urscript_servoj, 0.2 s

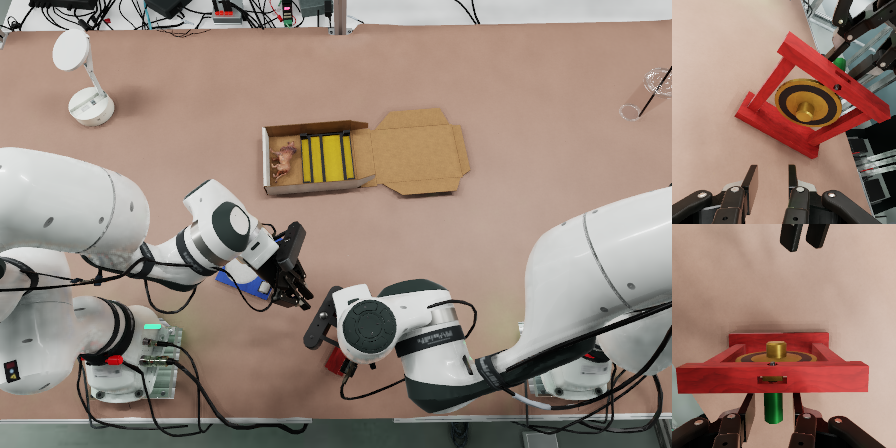R joints 37 8 57 -135 -11 139 41, -39 -27 153, 1 1 -100, 88 -48 0, 36. L joints -74 2 8 -155 -92 137 107, 60 94 115, -51 -54 -67, -84 17 51, 29. Camera -91 14 1037, 34 1 -94, 0 -100 -1
servoj([0.6478, 0.1386, 0.9916, -2.3623, -0.1894, 2.4311, 0.7156]) # right
rq_move(152) # right
servoj([-1.2992, 0.0331, 0.1332, -2.7076, -1.6089, 2.3959, 1.8724]) # left
rq_move(171) # left

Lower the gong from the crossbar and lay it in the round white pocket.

rq_move(151) # right
servoj([-1.2751, 0.0705, 0.1428, -2.7267, -1.7865, 2.2366, 2.2587]) # left
rq_move(173) # left
